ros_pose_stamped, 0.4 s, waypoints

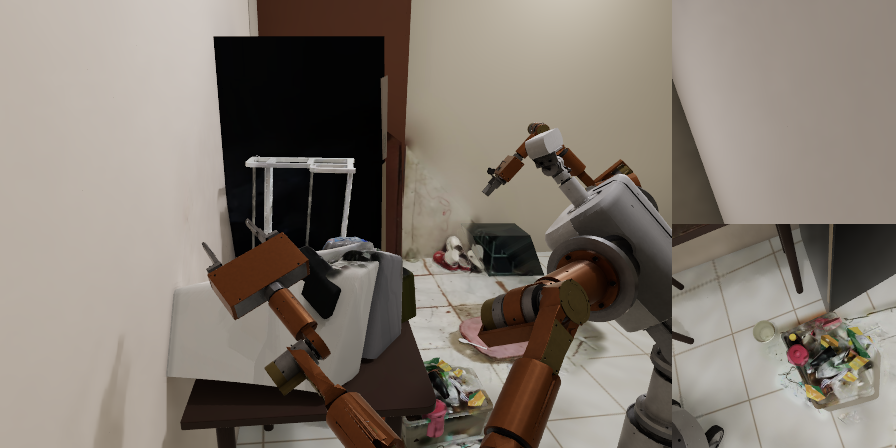R 663 -553 266, 49 39 -78, 41 -89 -19, 84. L 773 607 436, 90 -22 37, 35 89 -30, 84. Base. Camera 112 1204 779, 54 -77 -34, -82 -57 0
right_pose: {position: {x: 0.6627, y: -0.5528, z: 0.2662}, orientation: {x: -0.928, y: -0.172, z: -0.291, w: 0.155}}
right_gripper: {position: 0.0838}
left_pose: {position: {x: 0.7731, y: 0.6072, z: 0.4362}, orientation: {x: -0.025, y: 0.559, z: -0.236, w: 0.795}}
left_gripper: {position: 0.0839}
base: {forward: 0.0000, left: 0.0000, turn_left: 0.000}

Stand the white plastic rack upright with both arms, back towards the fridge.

right_pose: {position: {x: 0.7124, y: -0.4400, z: 0.3439}, orientation: {x: -0.910, y: -0.204, z: -0.322, w: 0.163}}
left_pose: {position: {x: 0.8246, y: 0.5159, z: 0.4617}, orientation: {x: 0.092, y: 0.577, z: -0.248, w: 0.773}}
